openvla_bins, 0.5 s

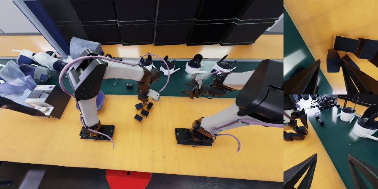R 291 -43 590, -70 -12 70, 56 -70 44, 72. L 31 32 627, 12 57 81, -37 78 -50, 51. Camera 594, -3 -55 -84

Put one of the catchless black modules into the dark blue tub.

128 128 128 128 128 128 207 128 128 128 129 128 128 147
